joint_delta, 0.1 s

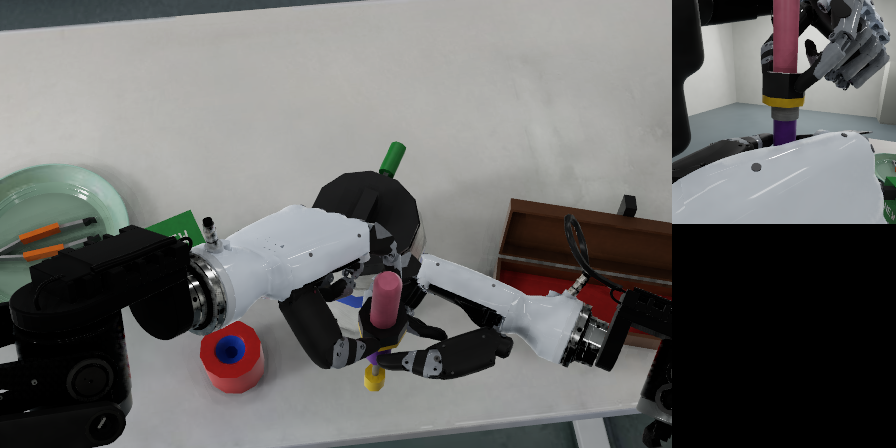R joints 34 -33 28 97 -60 2 10, 313 14 230, -37 92 8, 93 37 2, 16, tips -26 120 184, -32 163 205, -38 125 157, -59 130 148, -79 136 140. L joints -93 46 4 -117 46 0 19, 314 9 287, -35 -61 -71, 87 -49 -1, 34, tips 10 112 196, 11 180 203, 23 127 151, 45 133 145, 66 138 140. Camera 82 64 888, 47 -4 -88, -8 -100 0

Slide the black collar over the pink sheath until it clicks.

R500500500500500500500484t500499500i500500500 L507497505501509507497476t500500500i500500500
